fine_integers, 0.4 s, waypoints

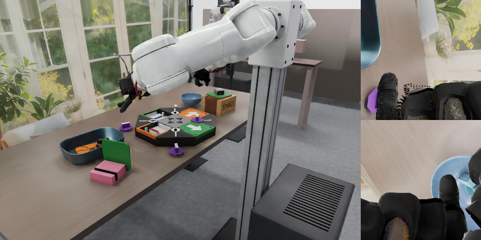R 513 -386 134, -12 -36 -92, -99 3 12, 22, tips -6 -139 193, 4 -155 186, 0 -131 118, 8 -123 102, 20 -127 101. L 485 286 202, 38 61 -69, 81 -58 -6, 60, tips -51 124 192, -31 192 192, -19 132 96, -3 134 89, 8 132 78. Camera -325 938 550, 56 -73 -38, -79 -61 0
51340,-38623,13370,19551,-19779,2449,2166,-616,-13907,19258,425,-15469,18582,30,-13129,11840,830,-12309,10228,2012,-12690,10081,48455,28601,20154,-22934,-11482,-9311,5962,-5063,12403,19227,-3106,19221,19155,-1851,13227,9619,-338,13377,8884,847,13195,7763

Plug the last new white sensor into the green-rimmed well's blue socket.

52750,-49031,7375,16103,-22117,2773,2428,-551,-13958,19232,457,-15384,18521,28,-13129,11836,838,-12305,10240,2019,-12689,10094,48439,28600,20143,-22922,-11467,-9305,6168,-5005,12427,19232,-3064,19170,19149,-1855,13229,9614,-339,13378,8884,846,13196,7763
